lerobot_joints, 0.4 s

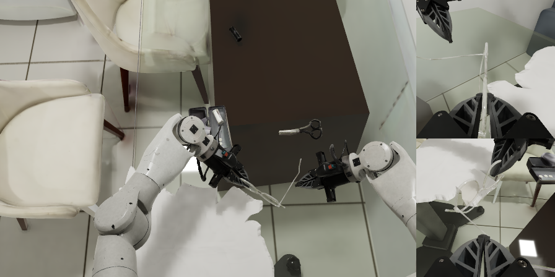R joints -18 -25 -6 -73 45 -16 70, 396 -248 70, -7 74 -67, 100 9 0, 0. L joints 26 -82 -17 -40 -27 -12 -86, 412 -86 65, -47 -67 -57, -82 57 1, 5. Camera 72 13 1181, 40 1 -92, -3 -100 -2
{"right_j1.pos": -17.5, "right_j2.pos": -24.7, "right_j3.pos": -5.9, "right_j4.pos": -73.4, "right_j5.pos": 44.6, "right_j6.pos": -16.1, "right_j7.pos": 69.9, "right_grip.pos": 0, "left_j1.pos": 26.2, "left_j2.pos": -81.7, "left_j3.pos": -17.3, "left_j4.pos": -39.9, "left_j5.pos": -26.5, "left_j6.pos": -12.3, "left_j7.pos": -85.8, "left_grip.pos": 6}

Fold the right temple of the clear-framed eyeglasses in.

{"right_j1.pos": -20.0, "right_j2.pos": -31.0, "right_j3.pos": -6.6, "right_j4.pos": -67.1, "right_j5.pos": 44.5, "right_j6.pos": -17.9, "right_j7.pos": 68.3, "right_grip.pos": 0, "left_j1.pos": 26.2, "left_j2.pos": -81.7, "left_j3.pos": -17.3, "left_j4.pos": -39.9, "left_j5.pos": -26.5, "left_j6.pos": -12.3, "left_j7.pos": -85.8, "left_grip.pos": 0}
